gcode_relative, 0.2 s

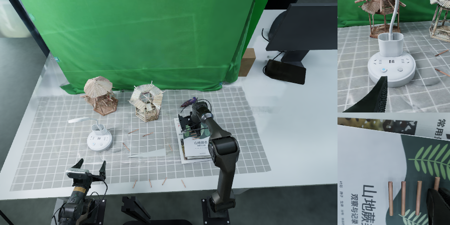R 384 -218 57, 0 1 -100, 98 19 1, 3. L 176 277 140, 95 -10 -28, -11 -99 -1, 100. Camera -111 -49 1025, 54 -3 -84, -2 -100 2

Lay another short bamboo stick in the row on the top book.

T1 G91 G1 X-0.4 Y0.1 Z0.4 A0.0 B0.0 C0.0 S0.0
